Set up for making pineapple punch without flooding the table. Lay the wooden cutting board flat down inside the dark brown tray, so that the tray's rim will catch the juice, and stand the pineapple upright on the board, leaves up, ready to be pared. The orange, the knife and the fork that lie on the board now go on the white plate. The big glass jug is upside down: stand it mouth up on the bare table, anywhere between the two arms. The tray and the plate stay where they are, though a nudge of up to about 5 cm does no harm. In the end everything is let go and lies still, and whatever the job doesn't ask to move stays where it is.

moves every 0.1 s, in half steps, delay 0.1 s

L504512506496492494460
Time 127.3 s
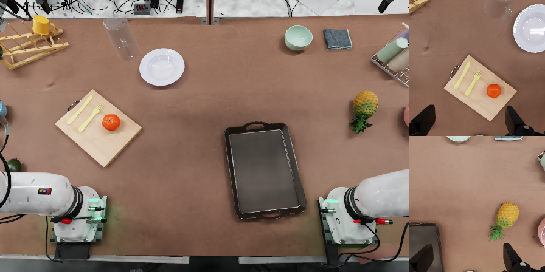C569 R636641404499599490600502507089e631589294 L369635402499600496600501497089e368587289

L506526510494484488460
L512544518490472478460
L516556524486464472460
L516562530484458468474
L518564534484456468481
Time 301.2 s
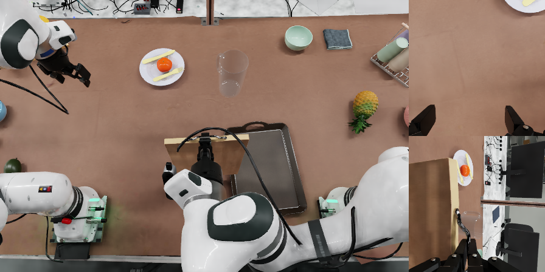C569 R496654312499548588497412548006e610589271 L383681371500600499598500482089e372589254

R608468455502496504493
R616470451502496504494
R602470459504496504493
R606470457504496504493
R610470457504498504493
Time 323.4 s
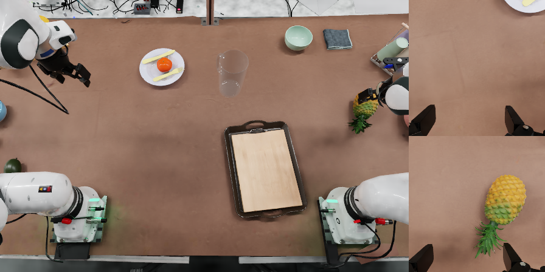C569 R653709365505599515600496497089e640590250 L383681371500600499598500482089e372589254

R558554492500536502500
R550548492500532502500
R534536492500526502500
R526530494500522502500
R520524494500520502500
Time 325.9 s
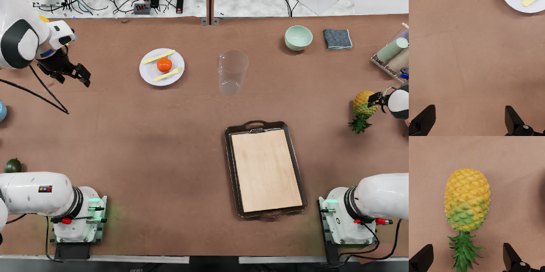C569 R670723365506599516594500466089e640587266 L383681371500600499598500482089e372589254

R502496500
R502496500
R500496500
hold
hold
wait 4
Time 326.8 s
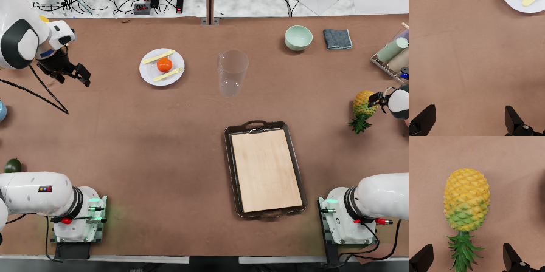C569 R670723365507599516594499466089e640587267 L383681371500600499598500482089e372589254

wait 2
R488518508502506502500
R478540516502512502500
R476566518502512502500
R482590514500510502500
R494606508498506500500
R506606504
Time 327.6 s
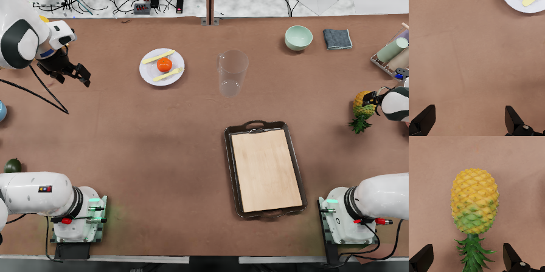C569 R666728367505598518592502461089e640587272 L383681371500600499598500482089e372589254

R512592502
R518578500496498494500
R520564500498498494500
R522554500498498494500
R526546502498498492500
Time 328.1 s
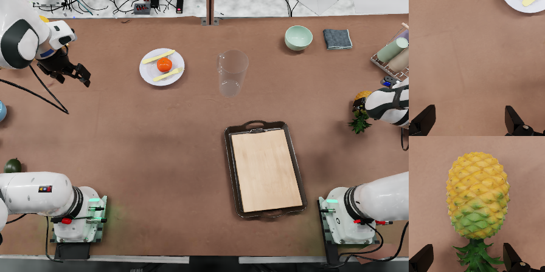C569 R664740368503599517591504460089e638588288 L383681371500600499598500482089e372589254

R528542502498498490500
R528534502498498490500
R526536500498498490500
R528538498498498490500
R530540496498498490500
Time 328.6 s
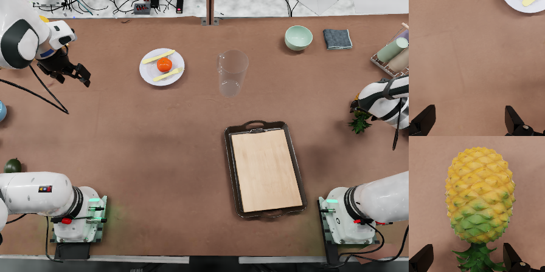C569 R663743368502598517592505460089e635589295 L383681371500600499598500482089e372589254

R534536494498500490500
R536532492496500490500
R536528492496500490460
R534524492496500490460
R532524492498500490460
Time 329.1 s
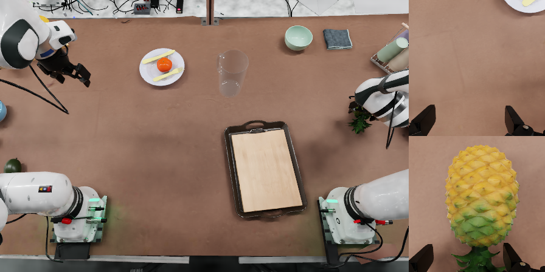C569 R663745369503598518592504461082e634590298 L383681371500600499598500482089e372589254

R532522490498500490460
R528524490496500492460
R522524486494500494460
R518524484494500496460
R514524482494500496460
